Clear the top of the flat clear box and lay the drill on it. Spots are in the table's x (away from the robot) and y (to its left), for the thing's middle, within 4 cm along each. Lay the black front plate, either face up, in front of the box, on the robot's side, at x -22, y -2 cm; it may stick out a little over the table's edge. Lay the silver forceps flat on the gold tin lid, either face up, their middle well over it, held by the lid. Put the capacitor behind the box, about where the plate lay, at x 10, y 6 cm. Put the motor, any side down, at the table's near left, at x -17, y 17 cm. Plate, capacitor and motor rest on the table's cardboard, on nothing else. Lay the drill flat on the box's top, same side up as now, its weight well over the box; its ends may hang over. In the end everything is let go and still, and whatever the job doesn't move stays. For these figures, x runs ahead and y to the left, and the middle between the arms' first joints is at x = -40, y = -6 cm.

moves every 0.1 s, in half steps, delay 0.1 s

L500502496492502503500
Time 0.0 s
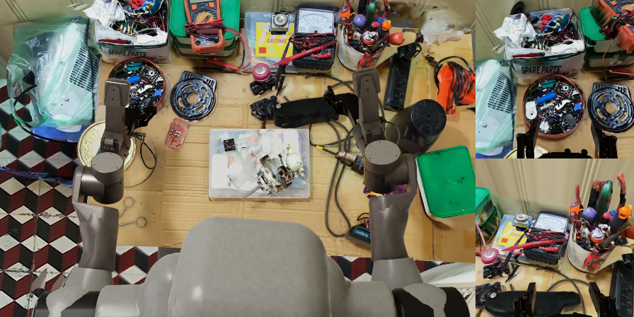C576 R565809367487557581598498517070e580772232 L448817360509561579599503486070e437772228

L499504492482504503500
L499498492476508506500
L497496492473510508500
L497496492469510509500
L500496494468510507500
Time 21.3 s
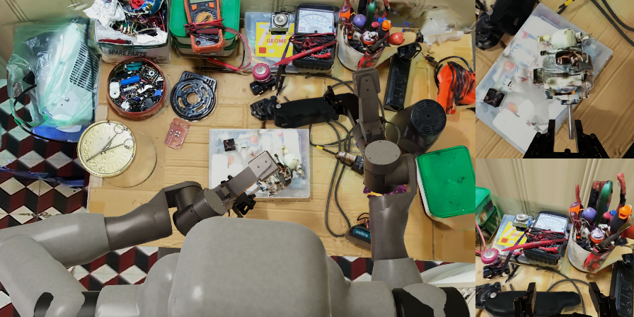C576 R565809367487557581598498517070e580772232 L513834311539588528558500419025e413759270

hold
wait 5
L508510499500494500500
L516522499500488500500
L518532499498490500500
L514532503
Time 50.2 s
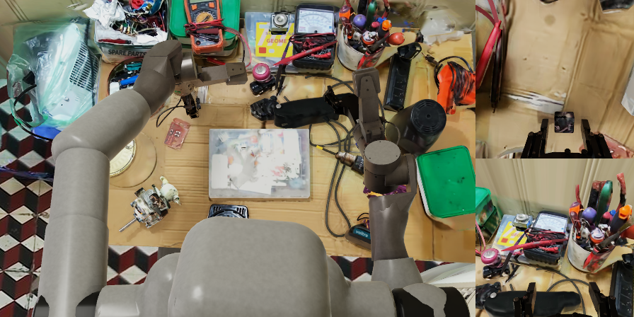C576 R565809367487557581598498517070e580772232 L479850368508600501519499402044e446732310

L495434508
L499456506
L501480508
L500496504
L500498504
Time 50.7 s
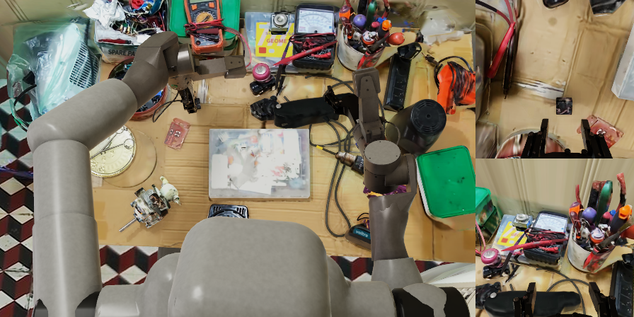C576 R565809367487557581598498517070e580772232 L478842368509600501519499402044e439725312

L500498504
L498496504
L498498504
hold
hold
hold
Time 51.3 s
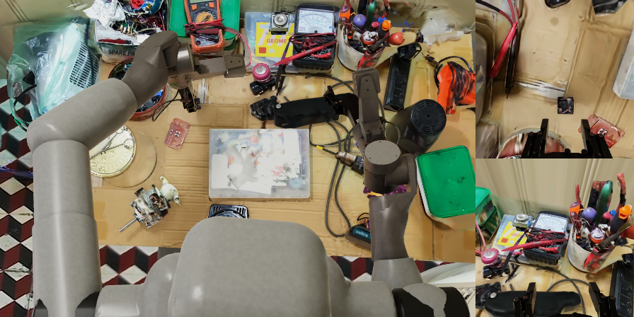C576 R565809367487557581598498517070e579772232 L478841369508600501519500402044e438724312

hold
R510508473492504501500 L477480494502500496500
R519516444482510501500 L455462490501500494500
R514512455486508501500 L459466495
R512512455486508501500 L465466495501500494500
R519516442482510501500 L459460487501502492500
R523518434480510502500 L441450491503500492500
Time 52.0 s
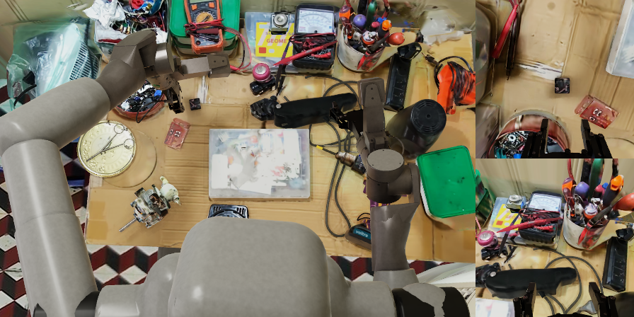C576 R569813356491567574599500511070e578771227 L470834366513599502518499402044e427718310

R514512455486508501500 L461466493503500494500
R514512455486508501500 L461466491501500494500
R517516442482510501500e502490474 L453460486501500492500
R524520432480512502500e504488470 L439452489501498492500
R516514454486506501500 L459468489
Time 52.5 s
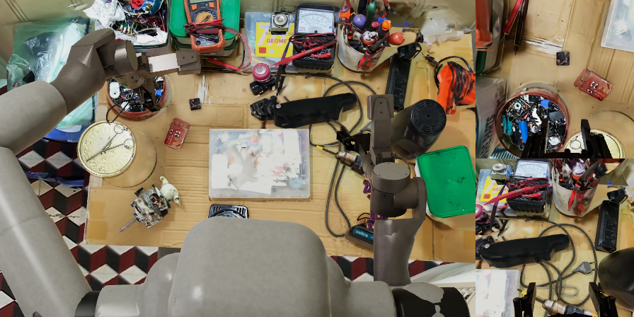C576 R574817342496578563600503503070e577770220 L458824364520598504519500402044e412710304

R518514452484508501500 L463468491502500496500e457488469
R521516440480510502500 L457462486501502494500e451486460
R522518430480512502500 L449454488503498490500
R514512457488508501500 L469468495501498494500
R514514455486508501500 L488486499
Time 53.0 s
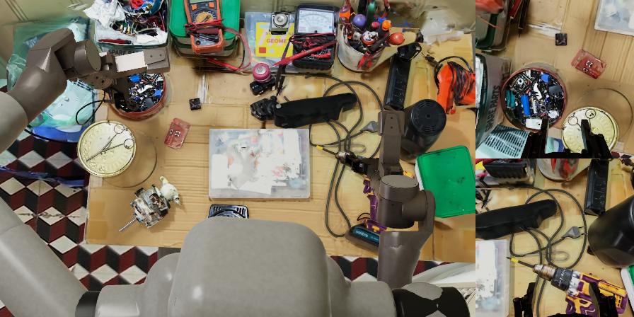C576 R578821328500586551600504494070e576767215 L447815361525597505519500402044e401706296

R519516440480510502500e549482480
R522518430478512502500e593470478
R522514446482506497500e581474485
R523518440480506498500e563474485
R523520436480508498500
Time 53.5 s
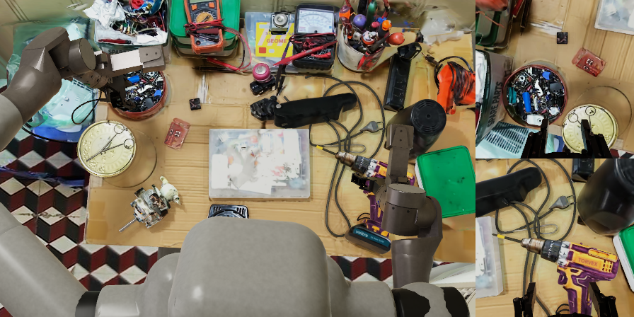C576 R582824315502593538599504485070e586764212 L446814361525597505519500402044e400705295

R523518438482508497500
R516514454486506499500e527482488
R515514463488504501500e523484492
R515514469490504499500
R514514471492504499500
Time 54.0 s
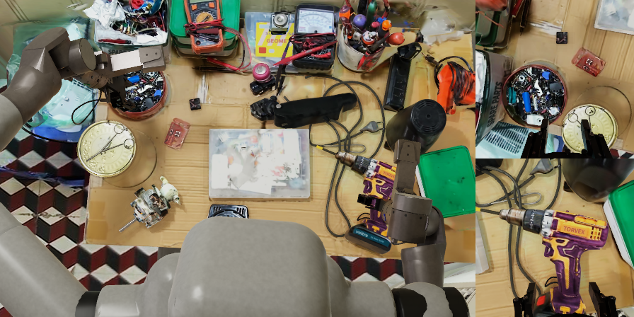C576 R586828303504597525598502479070e593759209 L446814361525597505519500402044e400705295

R506512475492504501500e522486496
R504512480494504500500e532484499
R509510483496500498500
R505508484494500500500
R505508484494502500500
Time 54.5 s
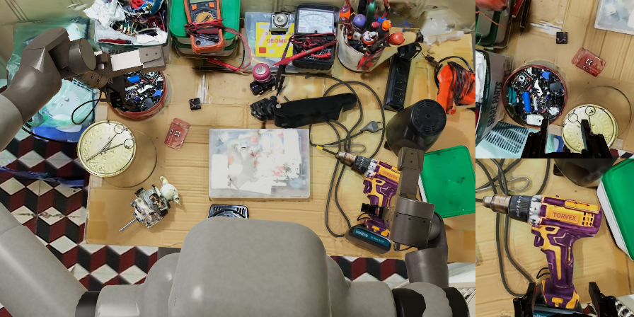C576 R588831298504598520597501477070e596757208 L446814361525597505519500402044e400705295

R507508487e539482505
R503506490498502500500e553474508
R507504489
R502502496
hold
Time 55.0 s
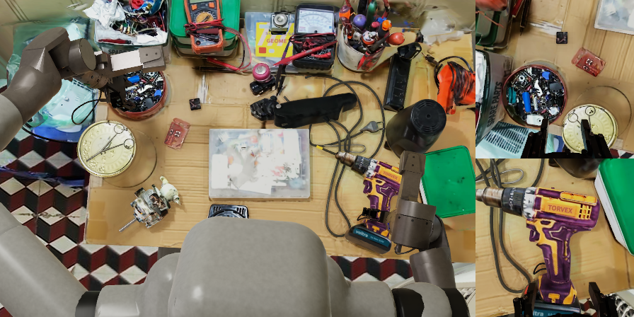C576 R589832296504598518597500475070e602754209 L446814361525597505519500402044e400705295

hold
R498524502
R497548506
R497558508
R501554510498502500500e535498537
R503544510e535496535
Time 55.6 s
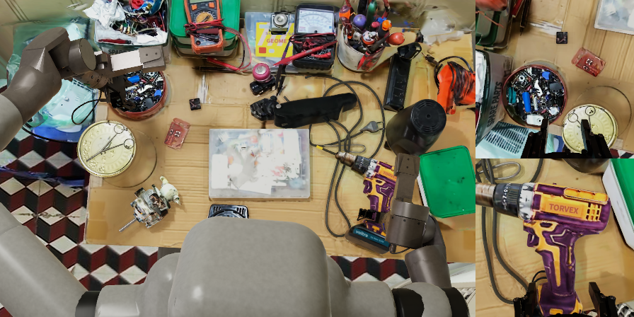C576 R588841297504598517597501475070e603755211 L446814361525597505519500402044e400705295

R507536509
R501534508
R503532508
R502518506500500500460
R500506504502500500460
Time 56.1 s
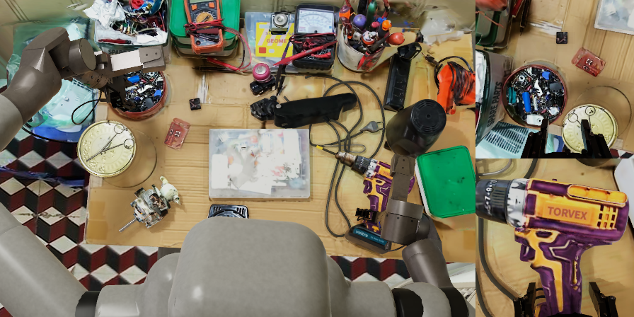C576 R588850298504599516597500474065e607755217 L446814361525597505519500402044e400705295

R500500504502500500460
R502500504500500500460
R502500504500500500460
R502500504502500500460
R502474504
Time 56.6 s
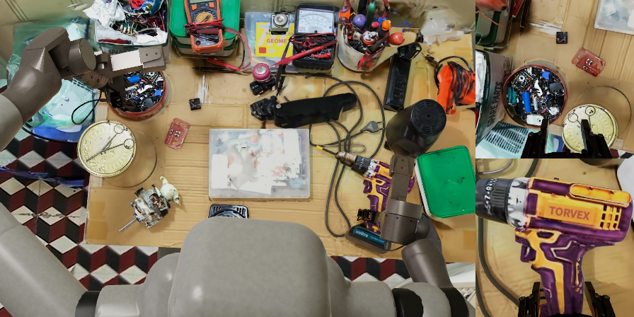C576 R588850298504599516597500475058e607755217 L446814361525597505519500402044e400705295

R502448504
R503426510
R503418516e522480496
R501446516e522484502
R503476514
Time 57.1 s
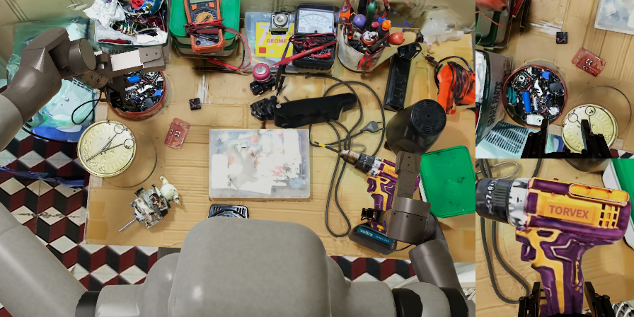C576 R588839297504599515597500475058e609753214 L446814361525597505519500402044e400705295

R503492510
R501492510
R501492510
R501492510
R503494510
R502496506
R500496504
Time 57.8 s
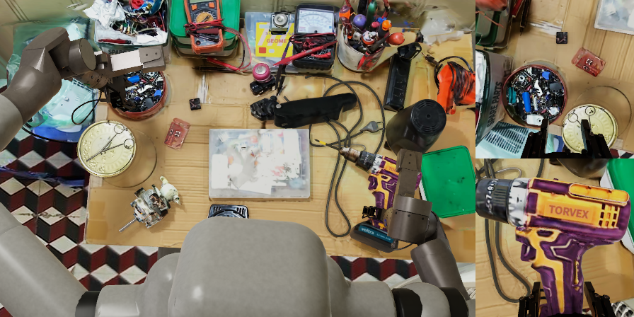C576 R588837298504599516597500475058e610752215 L446814361525597505519500402044e400705295

R500498504
hold
hold
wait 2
R485500509500488500490
R471498518500474500490
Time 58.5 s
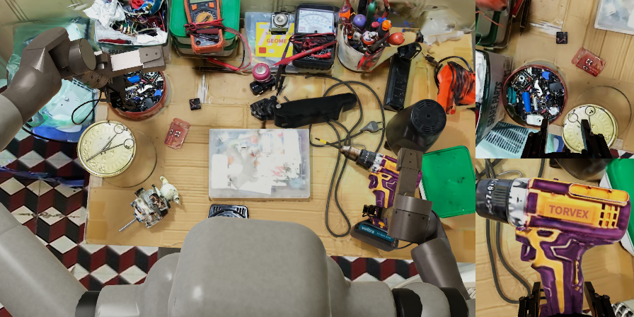C576 R588837299504598517597500476058e611752216 L446814361525597505519500402044e400705295

R456498526500464502490e540490553
R454498528502462502490e547486564
R454498532502460500490
R454498532502460500490
R450498532502460502490e528490572
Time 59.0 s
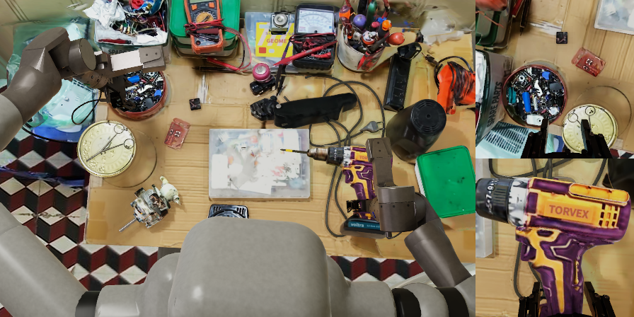C576 R578836305498598518600501507058e618750228 L446814361525597505519500402044e400705295

R452496532502460502490e531486578
R457496534502460500490
R457496536502462500490
R451496534502462502490
R451496534502460500490e509486580
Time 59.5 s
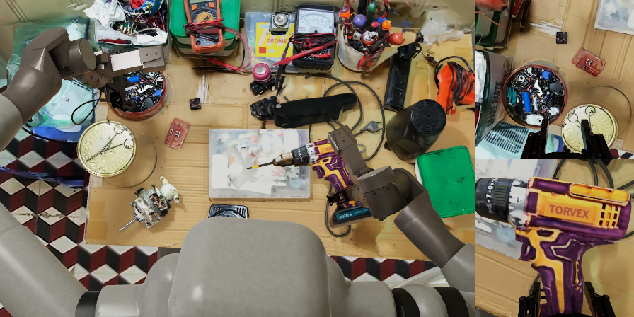C576 R566836312490598516591502542057e622749244 L446814361525597505519500402044e400705295

R453496534502460500490e509480584
R455494538504460502490
R457492542504462502490
R453494536502462500490
R449494536504460502490
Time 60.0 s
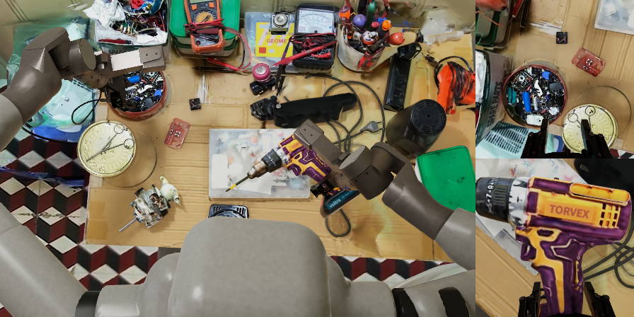C576 R555836319484598513571502571057e623745262 L446814361525597505519500402044e400705295

R445494537504460504490e485478580
R449494536502462502490
R451494540504462500490
R447492540504460502490
R445494535502460502490
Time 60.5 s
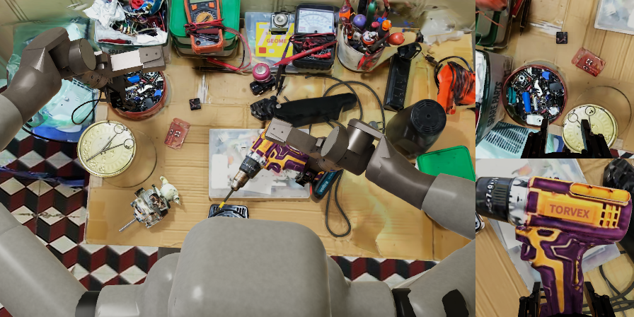C576 R543835327479598508542502591057e618741279 L446814361525597505519500402044e400705295

R447498537502460502490
R449500538504460502490
R453510534502462502490
R452520532502466502490
R470530521502480500490
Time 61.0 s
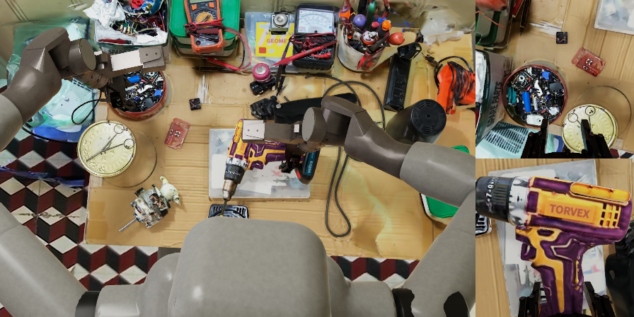C576 R532837334476597501508501600057e609738293 L446814361525597505519500402044e400705295

R483534509500492500490
R494532500
R494528497
R494514497500498502514
R494504497500498502513
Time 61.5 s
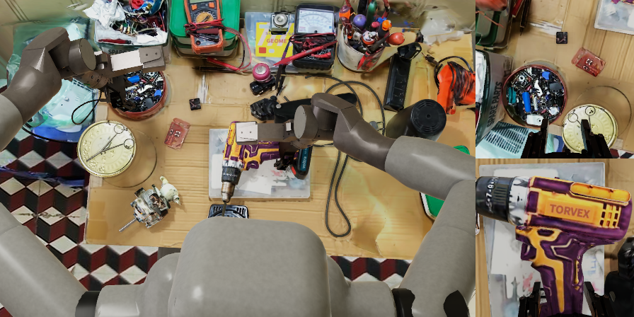C576 R529844337476597500502500600057e603740296 L446814361525597505519500402044e400705295

R494504497500500500512
R501508494
R500508494
R501508494
R501506494
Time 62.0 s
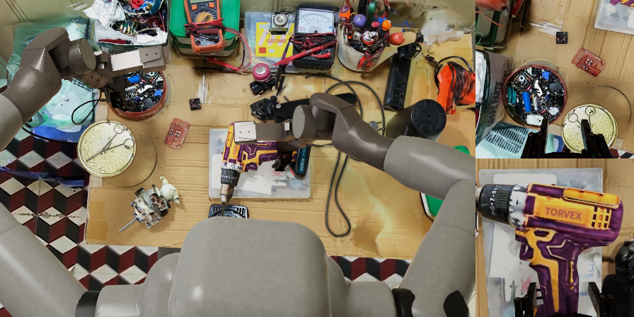C576 R528843337476597501502499600069e603739296 L446814361525597505519500402044e400705295

R507480493
R514454497
R520428504
R523416508
R523412506
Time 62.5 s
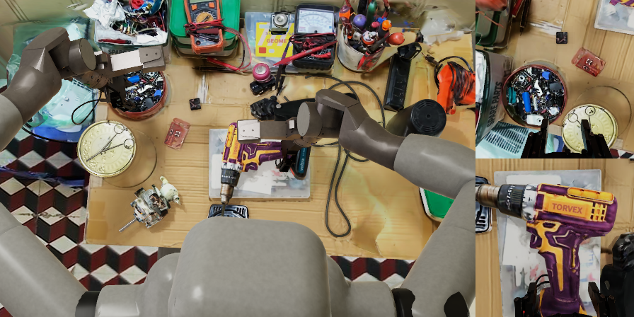C576 R531834335476597499501501600069e607735296 L446814361525597505519500402044e400705295

R523412506
R515446507
R505480510
hold
hold
